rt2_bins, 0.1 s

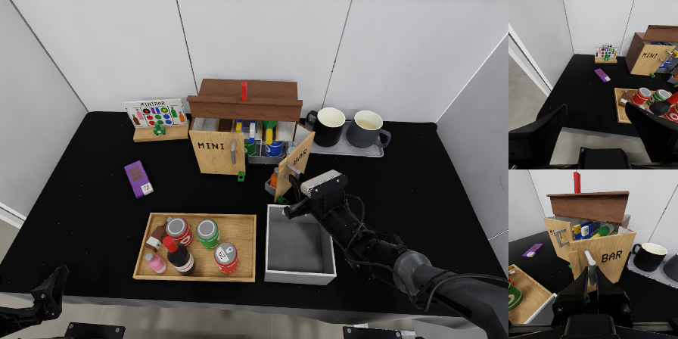R 343 -139 144, 85 47 -25, 49 -87 0, 10. L 109 319 198, 84 7 -53, 10 -99 2, 99. Camera 21 -49 638, 57 1 -82, 2 -100 0

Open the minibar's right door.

0 131 118 128 128 128 132 242 128 128 128 128 128 128 0
